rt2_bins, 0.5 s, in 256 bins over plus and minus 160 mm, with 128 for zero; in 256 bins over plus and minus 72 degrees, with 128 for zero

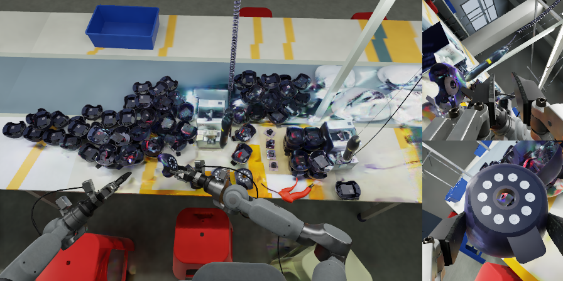R 511 218 129, 44 88 -18, 47 -40 -79, 76. L 428 348 239, 65 -74 15, -42 -19 89, 18. Camera 64 43 1148, 49 1 -87, 3 -100 0

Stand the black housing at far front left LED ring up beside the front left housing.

0 127 128 98 74 120 123 97 127 129 129 128 128 128 210
